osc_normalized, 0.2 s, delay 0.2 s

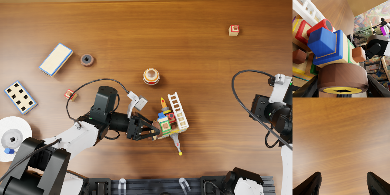R 233 -321 195, 48 -13 -87, -25 -97 1, 53. L 181 3 115, -15 -96 -24, -49 -14 86, 51. Camera 33 30 903, 31 0 -95, -2 -100 0

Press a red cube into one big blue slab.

[0.000, 0.000, 0.000, 0.000, 0.000, 0.000, -0.12, -0.001, 0.001, -0.008, 0.004, 0.013, 0.003, 0.15]
